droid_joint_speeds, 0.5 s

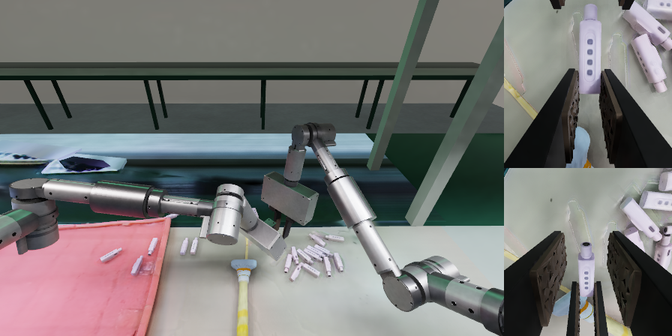R joints 156 -111 -72 -60 6 119 68, 564 -82 70, -12 10 -99, -69 -72 1, 27. L joints 16 88 -21 -90 -51 70 -55, 520 -39 52, 31 -28 -91, -69 -72 -1, 13. Torso joints 85. Base. Camera 78 1 615, 83 0 -55, 1 -100 0

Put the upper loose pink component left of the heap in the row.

[0.04, 0.03, 0.02, 0.00, 0.01, 0.04, -0.01, 0.65, 0.00, 0.00, 0.00, 0.00, 0.00, 0.00, 0.00, 0.87, 0.000, 0.000, 0.000, 0.000]
